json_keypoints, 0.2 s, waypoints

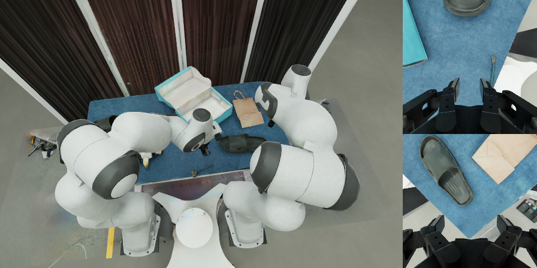R 393 -426 240, 0 0 -100, 80 -60 0, 85. L 306 -68 121, 0 0 -100, -92 -38 0, 33. Camera -137 -40 1133, 47 -3 -88, -7 -100 -1
{"right": {"points": [393.0, -425.4, 359.6, 351.0, -394.0, 239.6, 434.7, -457.4, 239.7]}, "left": {"points": [306.5, -67.7, 241.3, 281.6, -78.3, 121.4, 330.8, -57.8, 121.3]}}

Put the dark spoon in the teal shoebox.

{"right": {"points": [392.9, -424.4, 359.4, 351.0, -393.2, 239.3, 434.6, -456.9, 239.6]}, "left": {"points": [271.9, -72.4, 224.3, 246.3, -82.2, 104.4, 296.6, -62.7, 104.3]}}
